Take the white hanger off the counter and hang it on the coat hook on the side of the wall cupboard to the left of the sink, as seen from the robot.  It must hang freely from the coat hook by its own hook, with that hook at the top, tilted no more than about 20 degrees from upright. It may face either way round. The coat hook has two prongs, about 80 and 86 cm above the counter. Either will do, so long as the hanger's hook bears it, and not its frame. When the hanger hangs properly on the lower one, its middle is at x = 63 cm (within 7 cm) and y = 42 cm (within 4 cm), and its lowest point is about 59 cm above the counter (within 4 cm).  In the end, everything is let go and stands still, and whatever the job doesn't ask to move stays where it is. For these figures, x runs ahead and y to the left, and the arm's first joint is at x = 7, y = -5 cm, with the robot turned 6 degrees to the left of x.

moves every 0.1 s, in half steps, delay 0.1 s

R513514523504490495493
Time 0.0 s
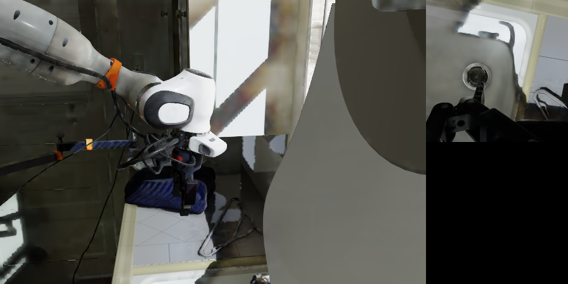C517 R483611469484599505470490595088e399507401

R526530545507482490493
R530536556509478489500
R537546566508472486494
R542548573508468486494
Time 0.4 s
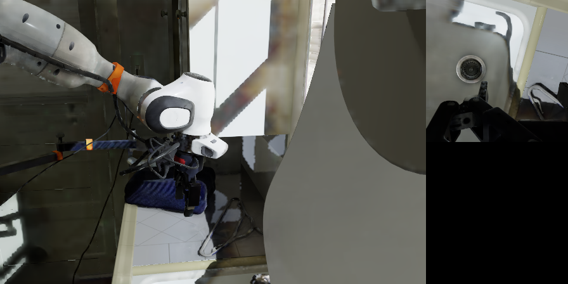C517 R485615475488599508462488592080e403508403

R543542568508470486500
R546544571508468486493
R550544573509468484493
R548542572509468484495
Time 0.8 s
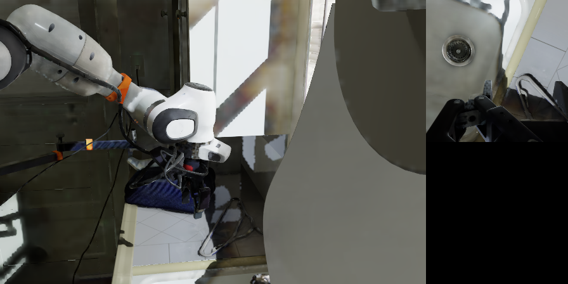C517 R490621484493599511450487586070e409509406

R548544575509468484494
R549546578511466483493
R548544575511468483493
R549546578509468484493
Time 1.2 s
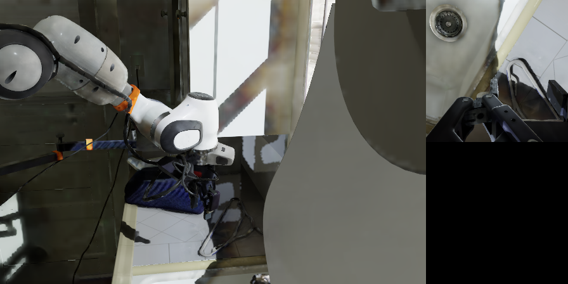C517 R496628494499599516437487577061e417512411

R550548579509466484493
R549546581511466483495
R551548582511466483494
R552550583511468483493
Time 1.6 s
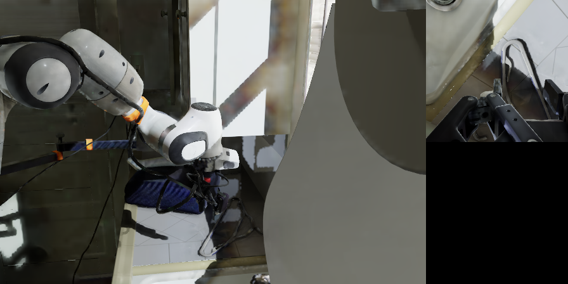C517 R502635504503598521425489566053e425517416

R552548583511468483500
R553550586509468484495
R552550587509470484495
R553548586509470484500
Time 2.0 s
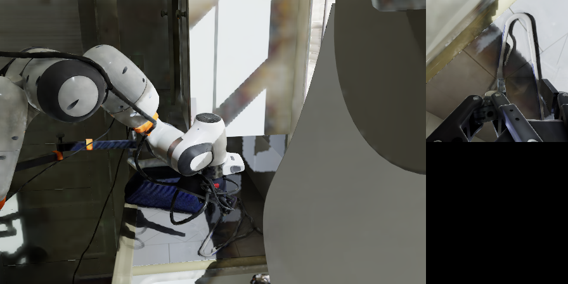C517 R509643516507596527415492552042e435524422

R552550587509472484500
R551548585510474487500
R548544579510476487500
R540532563507482490500
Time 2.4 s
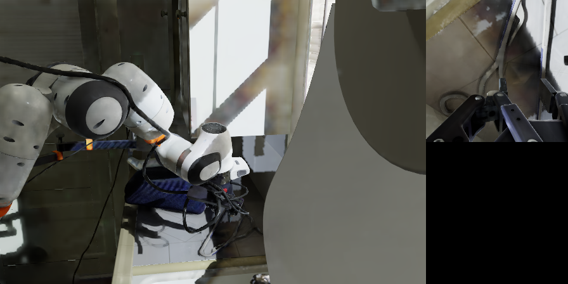C517 R514649526509595531410495542042e441531427

R536526555506484489493
R532520547504486491493
R529518545504488491495
R525516539503490492500
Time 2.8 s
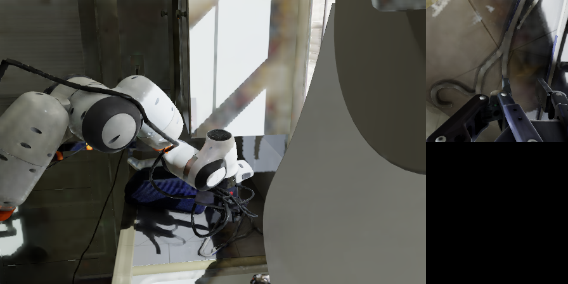C517 R518654533510593534407497536035e446538431

R522514534503490492500
R521512529503490492500
R521510526503492492500
R519508525502492494500
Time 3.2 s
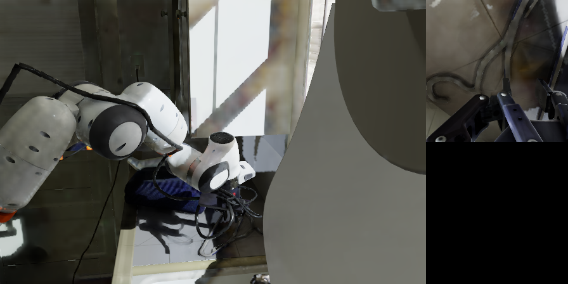C517 R520656536510593535406498533035e448542433

R516508525502492494500
R513506523502492494500
R511504516501494496500
R509502512502494497500
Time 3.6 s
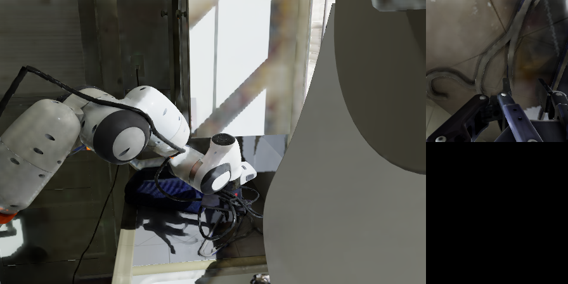C517 R521657538511593536405499532035e449544434

R508500509502496497500
R507500508
R507498508
R505500506
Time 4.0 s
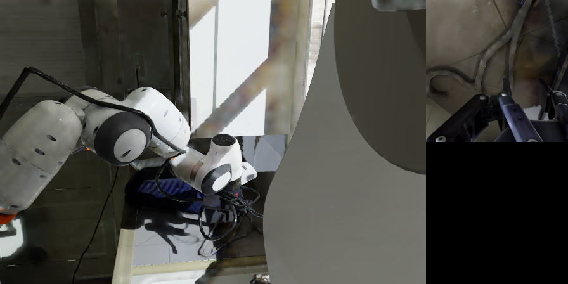C517 R522657539511592537405499531035e450545434

R505500504
hold
hold
hold
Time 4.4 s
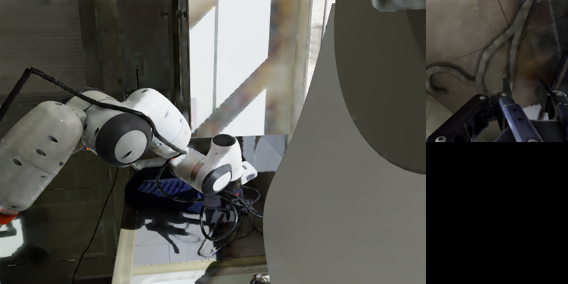C517 R522657540511592537405500530035e450546434

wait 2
R507516513
R514528528500498500500
R514530531
R514536534497498500495
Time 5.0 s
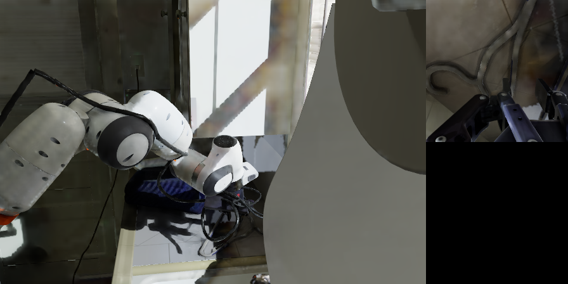C517 R523659541511592538404500529035e451548435

R511536531497498500495
R510534530
R509530524
R507526518
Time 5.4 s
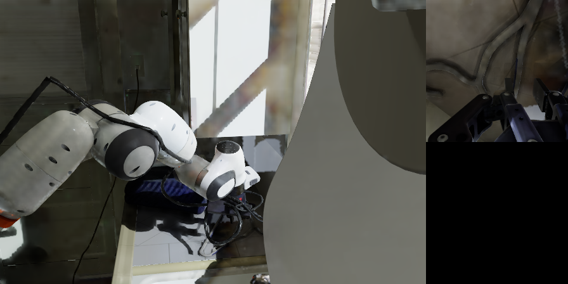C517 R525663545511591539404499529030e453554437

R505522514
R503520510
R501520508494500501500
R500520507494500501500
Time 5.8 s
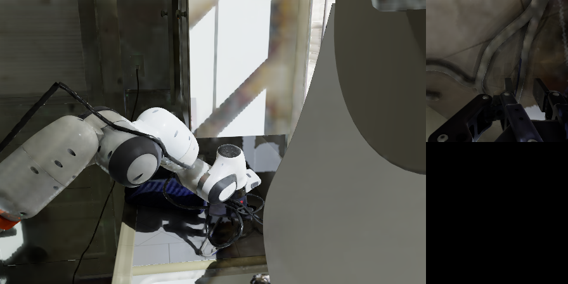C517 R526667548511591540404499529030e454558439

R499516504494500501500
R499512502493498500500
R499506502493498500500
R497504500493498500500
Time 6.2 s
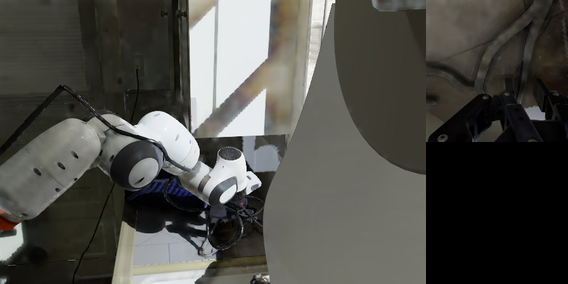C517 R527669549511591540404499529030e454560440

R496502499493500500500
R495502496494500501500
R497502498
R497500498
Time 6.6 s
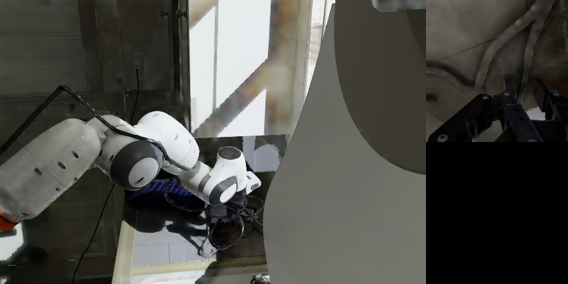C517 R526669549511592538404500528030e454560441

hold
hold
hold
hold
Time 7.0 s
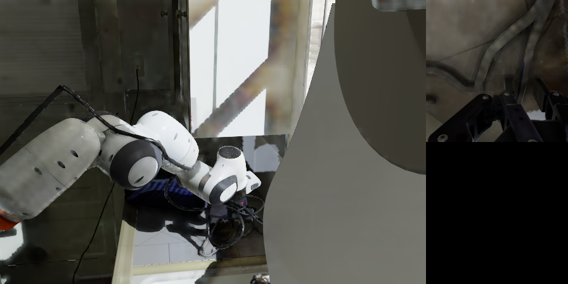C517 R526669548511592538404501528030e453560441

R497498500499502502470
R497498500499502502470
R497498500500502500473
R497498500500500500482
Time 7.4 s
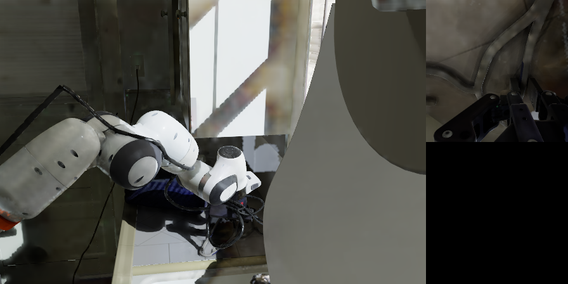C517 R526669548511592537404500528013e453560441

R498498499500500500491
R500498497500500500494
R500498497500500500494
R500498497500500500494
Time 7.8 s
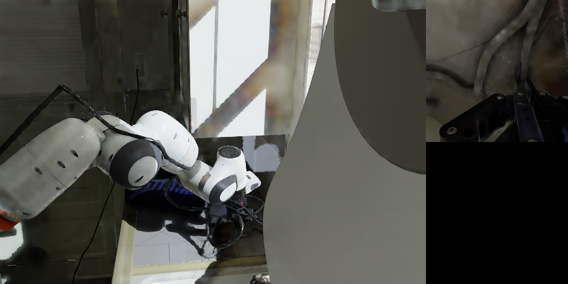C517 R526669549511592537404500529006e453559441

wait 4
R493478480
R488456460
R477432425504502498494
R468416397507502498494
R459422386510502497494
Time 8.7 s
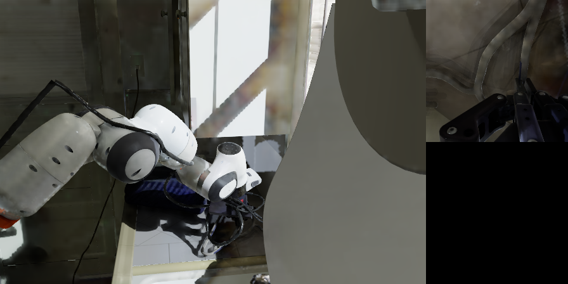C517 R526662543512592538405500531006e452552436

R452434382512502497494
R447448389512500497494
R454466419509498494494
R453474424510498493494
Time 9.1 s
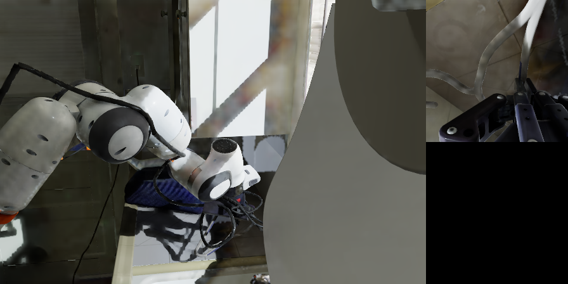C517 R523654527514590542406498535006e450539425

R453476424514500491494
R450476417517500491494
R462480431513498493494
R459478428513496490494
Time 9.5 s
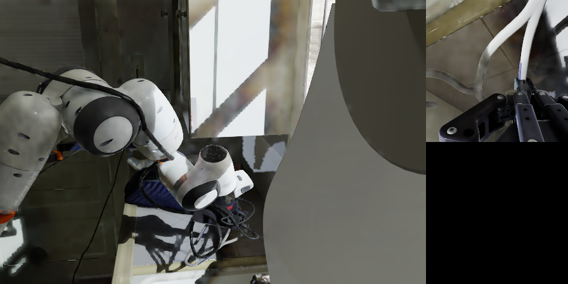C517 R517653516516587547407497537006e449532415

R454476432515494487494
R446474429519494485494
R458476443515494487494
R456462449513490483494
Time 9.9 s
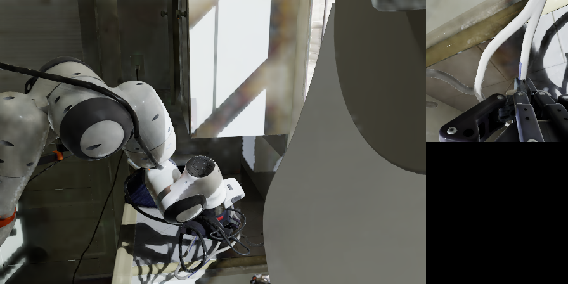C517 R511653507517583553407497536006e449530405

R452446458513484480494
R442434461515478477494
R460442470511482479494
R459416474512476474494
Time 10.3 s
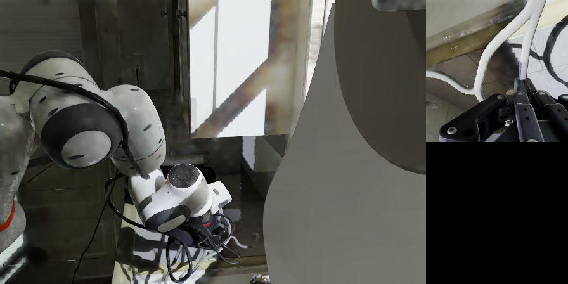C517 R501649499518579559404500529006e447527392

R456388482513468467494
R454356490515460461494
R460342490516458457494
R471336495516458457494
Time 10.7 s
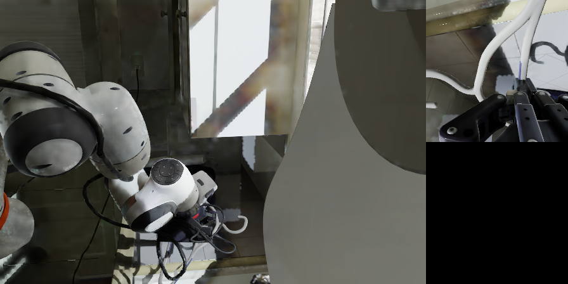C517 R492634497516573566401511513006e441524378

R480328503517458458494
R491316511523458457494
R506348512521470466494
R512338514526470467494
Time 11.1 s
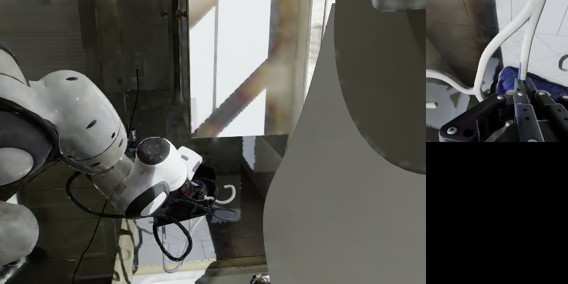C517 R486617496514569571403526495006e433523365

R513324515530466465494
R519346515526474469494
R526328512530472468494
R532360507525482474494
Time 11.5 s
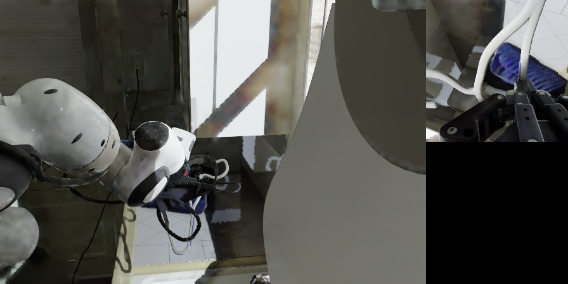C517 R484606498511564576407534484006e431527355

R535336507529478469494
R538362504523484473494
R539338505527480468494
R541364499523486473494
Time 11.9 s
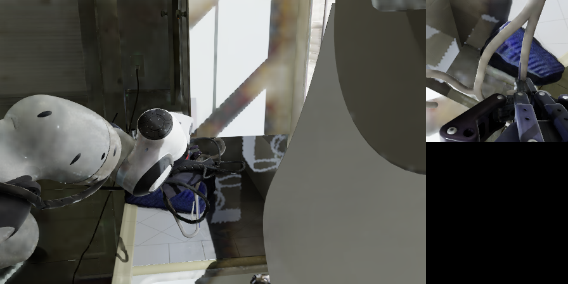C517 R483594501507558582413543477006e433533348

R544338501529480469494
R544364498525486474494
R545338504530480470494
R543364500527486475494
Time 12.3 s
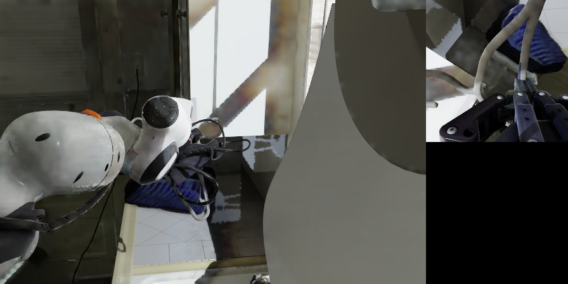C517 R484581502503551586420553472006e436540343

R546338502532482472494
R545364497527488475494
R550340498532482472494
R556322500537478468494
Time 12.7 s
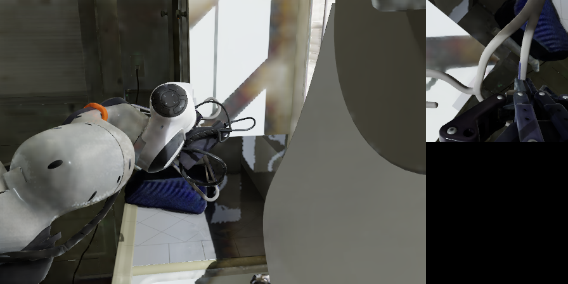C517 R484570504499545589426560469006e440547341

R554344496533484473494
R559332495538482471494
R555370487530490478494
R563350487535486474494
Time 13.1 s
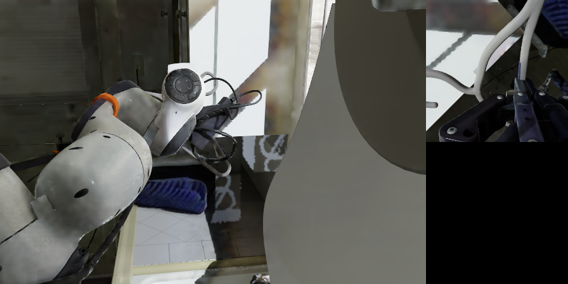C517 R485554507492535593437571468006e447555342

R568332487539482472494
R566352483534486476494
R572342485538484476494
R576336483542482474494
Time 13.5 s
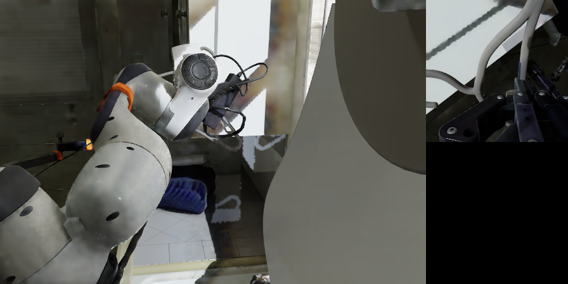C517 R487540510484526595448580470006e455562346

R571360479536488480494
R577352478540486480494
R583344478543482477494
R578368474536488482494e534524548
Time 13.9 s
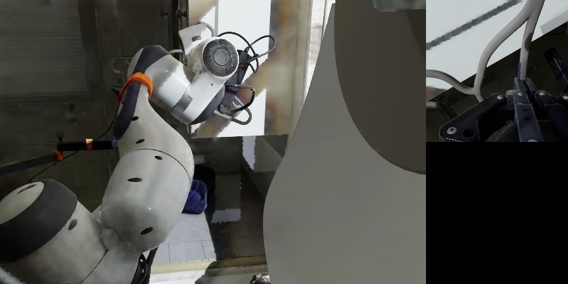C517 R489526512476517596459587474006e461568353

R587360476541486483494e535516560
R592356475542484482494
R586378470535492484494
R592366472538490484494
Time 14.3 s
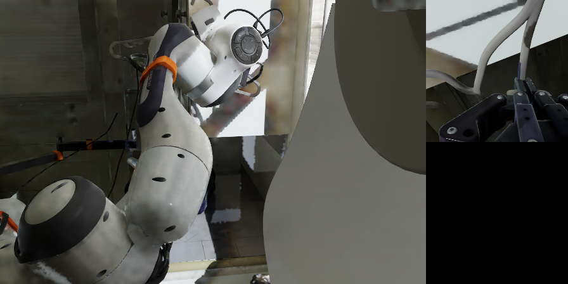C517 R492509514465505593470594484006e467569364

R596362473542486482494
R593386471535490487494
R590418468528498493494e512496547
R582452465518504499494e504498518
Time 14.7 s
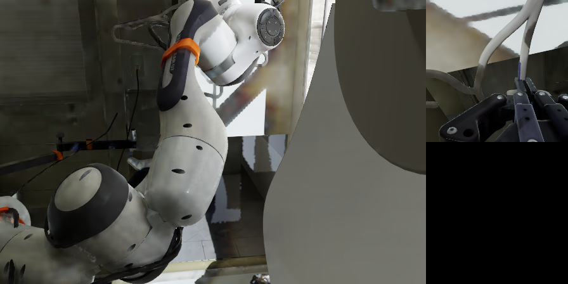C517 R494497515456498590478597492006e470568374

R576468460514508501494
R576474457510510500494
R572476459510512500494
R561480463507510500494
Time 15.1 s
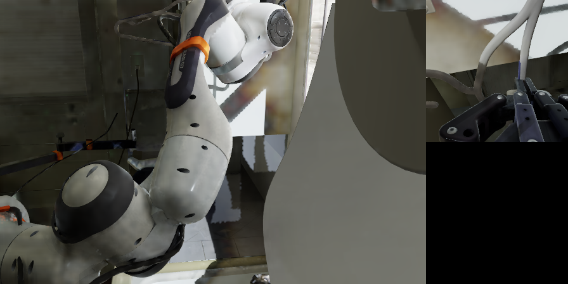C517 R499493514456493590479598497006e471568376

R538488474504506501494
R517494485
R502500497
R498502503
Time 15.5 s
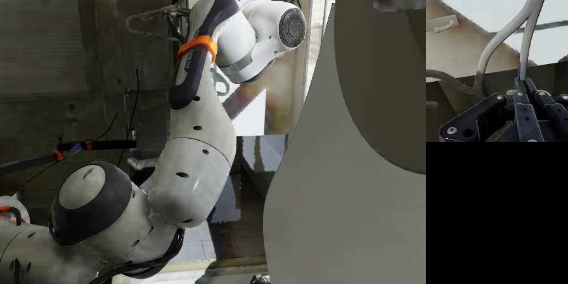C517 R505491510459491591478598499006e470568376

R496502505
R496502505
R496502505
R496502505
R498502503
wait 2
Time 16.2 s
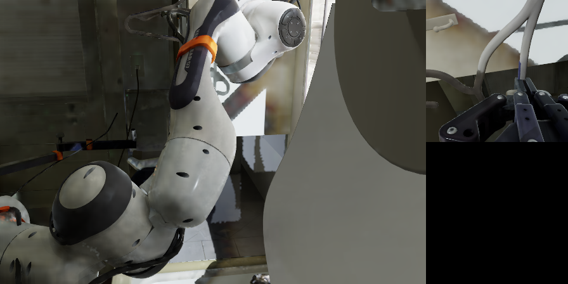C517 R504491510458492591478598499006e470568376

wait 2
R516502522500498500494
R533502543
R547500561500494500494
R557494574500492497494
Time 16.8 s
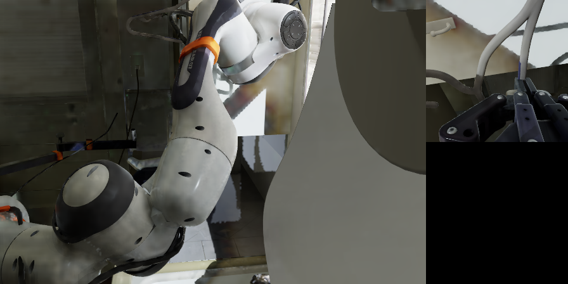C517 R505493513458491590478598499006e471568379

R556490581500494497494
R555484583498494496494
R542484580
R534486574
